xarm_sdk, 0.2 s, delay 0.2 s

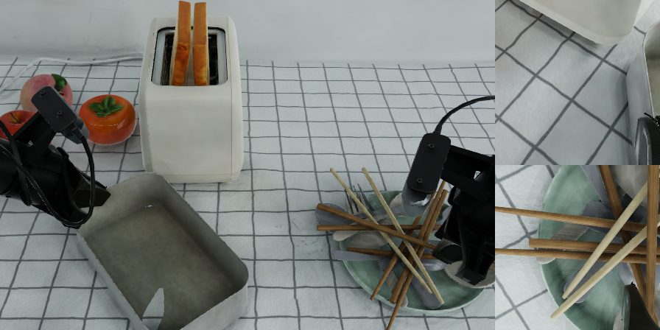R 365 -201 75, 25 16 -96, 89 -44 16, 18. L 453 200 56, 41 -53 -74, -79 -61 0, 2. Camera 12 30 520, 73 -2 -68, -1 -100 2
right.set_servo_cartesian([365.5, -200.7, 74.7, 170.7, -14.4, 66.1])
right.set_gripper_position(153)
left.set_servo_cartesian([452.5, 200.3, 56.3, 179.8, -42.1, -52.2])
left.set_gripper_position(18)

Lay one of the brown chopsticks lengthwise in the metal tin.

right.set_servo_cartesian([372.5, -197.6, 60.6, 169.9, -14.8, 66.3])
right.set_gripper_position(152)
left.set_servo_cartesian([452.6, 200.5, 56.3, 179.8, -42.1, -52.2])
left.set_gripper_position(0)
